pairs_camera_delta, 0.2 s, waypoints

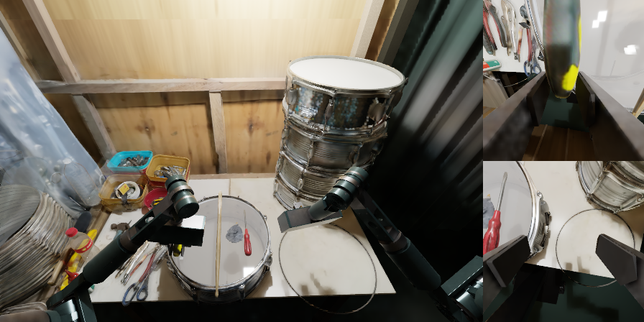R 176 209 679, -8 46 88, 97 -15 17, 78. L -199 276 646, -17 79 59, 98 14 11, 28. Base. Camera 834, 0 -78 -63

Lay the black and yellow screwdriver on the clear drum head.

R: position x=+0 y=+0 z=+0 grip=+1 | L: position x=+45 y=+11 z=-4 rotation rx=-0.8 ry=-2.5 rz=-1.5 grip=-28 | base forward=+0 left=+0 turn_left=+0.0
